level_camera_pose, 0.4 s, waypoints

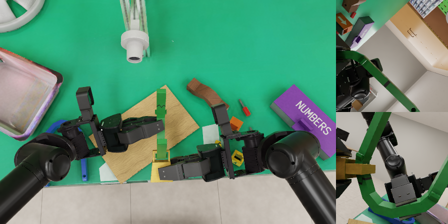R -11 815 137, -98 3 -19, -5 91 42, 36. L -23 817 253, 97 -13 19, 3 -72 -69, 12. Camera 978, 0 94 33, 100 0 0
R497704284402503481495591542036 L494704313597487519503428431012

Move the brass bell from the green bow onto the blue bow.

R498696283402497480496600506023 L494704313597487519503428431000
